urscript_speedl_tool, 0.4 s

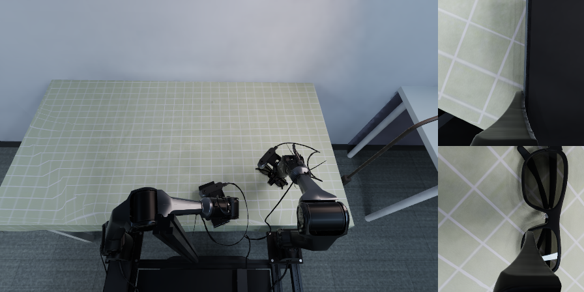R 254 896 387, 4 96 26, 68 -22 70, 49. L 2 927 249, -19 95 25, 91 8 40, 65. Camera 957, 1 87 50, 100 -2 0

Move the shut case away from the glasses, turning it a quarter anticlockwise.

speedl(in_tool([0.000, 0.000, 0.000, 0.00, 0.00, 0.00]), a=5) # right
rq_move(127) # right
speedl(in_tool([-0.009, 0.002, 0.022, 0.03, 0.00, -0.08]), a=5) # left
rq_move(106) # left
